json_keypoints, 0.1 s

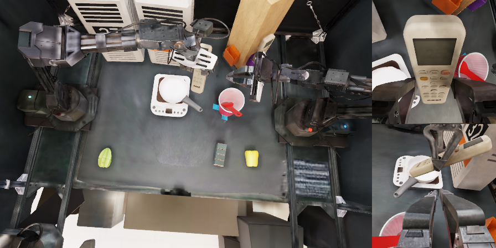R 81 -142 222, 18 89 -42, 97 -9 22, 0. L 104 -45 198, 11 -34 -93, -38 -88 28, 45. Camera -266 -15 873, 26 1 -97, 7 -100 1
{"right": {"points": [59.8, -249.0, 272.3, 71.1, -141.2, 219.8, 90.5, -143.0, 224.2]}, "left": {"points": [90.7, -3.9, 309.6, 91.4, -73.3, 206.6, 115.8, -16.4, 188.6]}}

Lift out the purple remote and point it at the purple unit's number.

{"right": {"points": [71.9, -264.9, 256.2, 96.1, -160.6, 201.2, 115.3, -165.1, 204.8]}, "left": {"points": [100.1, -18.4, 304.3, 118.1, -74.2, 199.2, 127.5, -57.4, 193.7]}}
